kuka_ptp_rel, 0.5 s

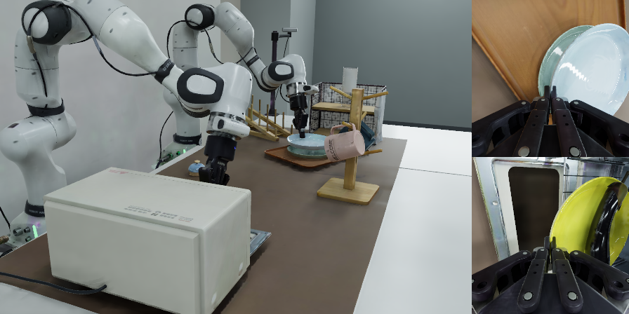R joints 7 6 -1 -119 -30 116 25, 542 -445 108, -4 -45 -89, -2 -89 45, 5. L joints -20 -2 24 -139 -39 142 3, 524 455 61, 25 -35 -90, 54 -72 43, 5. Camera 999 -1325 537, -38 87 -30, 92 40 0

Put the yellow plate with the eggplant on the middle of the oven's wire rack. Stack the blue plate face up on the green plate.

R: PTP_REL {A1 0.35, A2 -0.31, A3 -0.45, A4 -0.35, A5 0.08, A6 0.31, A7 0.19}
R: GRIP(0.0)
L: PTP_REL {A1 -0.09, A2 0.01, A3 0.10, A4 0.01, A5 -0.03, A6 -0.01, A7 0.04}
L: GRIP(0.0)
